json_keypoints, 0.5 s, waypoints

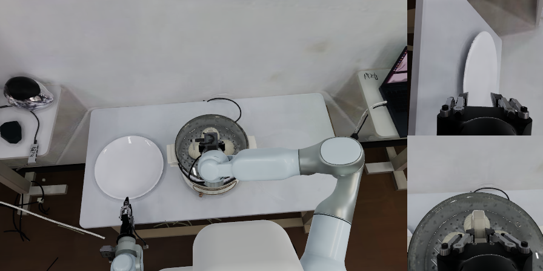R 573 -31 278, 69 -3 -72, -4 -100 1, 20. L 414 325 77, 91 7 -41, 41 4 91, 45. Camera 0 18 1390, 47 -2 -88, -8 -100 -2
{"right": {"points": [490.0, -27.3, 364.8, 574.0, -11.1, 278.3, 572.3, -51.5, 278.6]}, "left": {"points": [305.4, 316.5, 126.9, 427.7, 326.1, 107.0, 401.0, 323.6, 47.8]}}

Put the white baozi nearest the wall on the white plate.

{"right": {"points": [493.5, -28.0, 385.1, 579.1, -22.2, 300.6, 578.2, -42.2, 300.7]}, "left": {"points": [305.5, 316.8, 126.8, 427.9, 326.3, 107.2, 401.3, 323.8, 47.9]}}
